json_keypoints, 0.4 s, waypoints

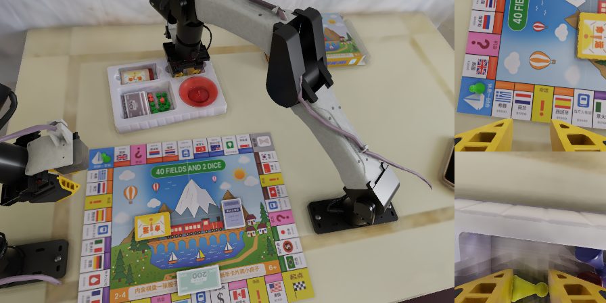R 435 -11 18, 14 13 -98, 24 -97 -9, 25. L 119 209 109, 5 -49 -87, -100 -10 0, 26. Camera -78 6 558, 43 -16 -89, -16 -98 10
{"right": {"points": [418.6, -26.1, 135.7, 429.7, 10.7, 19.9, 440.4, -32.7, 15.8]}, "left": {"points": [112.8, 267.6, 213.6, 95.7, 206.6, 109.1, 141.7, 211.1, 109.1]}}

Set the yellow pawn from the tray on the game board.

{"right": {"points": [419.0, -26.6, 151.9, 433.4, 10.4, 36.9, 443.0, -28.1, 32.6]}, "left": {"points": [112.9, 267.7, 213.5, 95.8, 206.7, 109.0, 141.7, 211.2, 109.0]}}
